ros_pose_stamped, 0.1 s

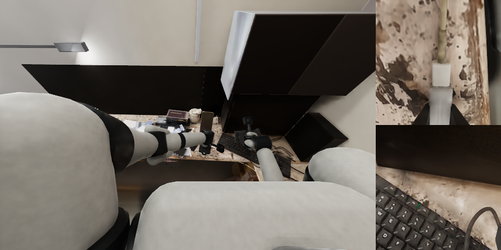R 529 -288 132, 74 -16 -65, -2 -98 21, 89. L 468 -46 15, 0 0 -100, -96 27 0, 14. Base. Camera 63 59 693, 70 0 -72, 0 -100 0
right_pose: {position: {x: 0.5288, y: -0.2878, z: 0.1320}, orientation: {x: 0.908, y: 0.037, z: 0.405, w: 0.102}}
right_gripper: {position: 0.0889}
left_pose: {position: {x: 0.4675, y: -0.0461, z: 0.0153}, orientation: {x: 0.605, y: -0.796, z: -0.001, w: 0.002}}
left_gripper: {position: 0.0144}
base: {forward: 0.0000, left: 0.0000, turn_left: 0.000}

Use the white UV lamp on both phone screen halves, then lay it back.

right_pose: {position: {x: 0.5289, y: -0.2878, z: 0.1320}, orientation: {x: 0.908, y: 0.037, z: 0.405, w: 0.102}}
left_pose: {position: {x: 0.4675, y: -0.0468, z: 0.0154}, orientation: {x: 0.605, y: -0.796, z: -0.001, w: 0.002}}
left_gripper: {position: 0.0004}
